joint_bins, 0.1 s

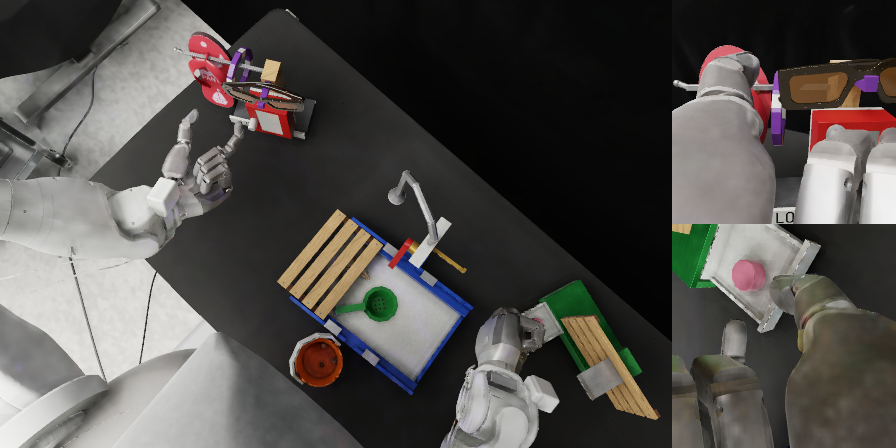R joints 14 -19 75 89 120 -9 29, 500 -227 54, 65 -47 -60, -61 -79 -4, 29, tips -43 -80 196, -38 -115 195, -19 -80 96, 0 -82 92, 20 -87 81. L joints 15 -84 27 110 82 41 19, 378 413 196, 84 31 44, 54 -56 -63, 69, tips -52 62 200, -51 143 200, -17 78 100, 1 80 93, 21 83 84. Camera 261 25 998, 15 14 -98, 68 -73 0

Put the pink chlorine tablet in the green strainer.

133 126 125 126 136 135 132 86 128 128 128 128 128 128 128 128 128 128 128 128 128 128 128 128 128 128 128 128 128 128 188 128 128 128 128 128 128 128 128 128 128 128 128 128 128 128
